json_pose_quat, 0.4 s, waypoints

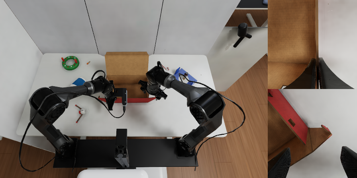R 254 -137 129, 4 -3 -100, -57 -82 1, 69. L 250 75 89, 15 -11 -98, -99 -1 -15, 3. Camera -143 -25 933, 48 -2 -88, -1 -100 1
{"right": {"position": [0.254, -0.137, 0.129], "rotation": [0.011, 0.953, -0.301, 0.023], "gripper": 0.069}, "left": {"position": [0.250, 0.075, 0.089], "rotation": [0.015, -0.703, 0.705, -0.089], "gripper": 0.003}}

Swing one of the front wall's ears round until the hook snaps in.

{"right": {"position": [0.255, -0.136, 0.129], "rotation": [0.009, 0.952, -0.305, 0.019], "gripper": 0.070}, "left": {"position": [0.261, 0.072, 0.092], "rotation": [-0.056, -0.705, 0.706, -0.033], "gripper": 0.000}}
